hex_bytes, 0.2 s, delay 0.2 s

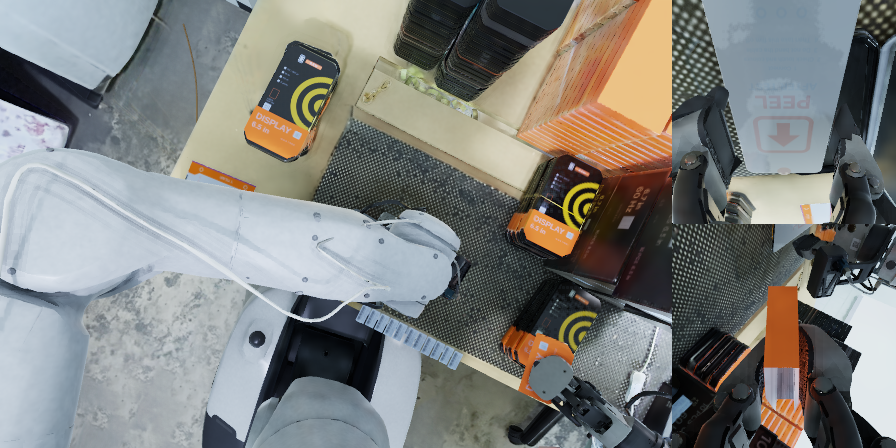R 293 542 -219, -66 48 58, -50 -85 15, 14. L 78 664 -55, -1 100 0, -51 -1 -86, 63. Camera 708, 0 100 -3, 100 0 0

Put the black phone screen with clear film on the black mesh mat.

800800800800800800EA78F17447FE8017F892F913
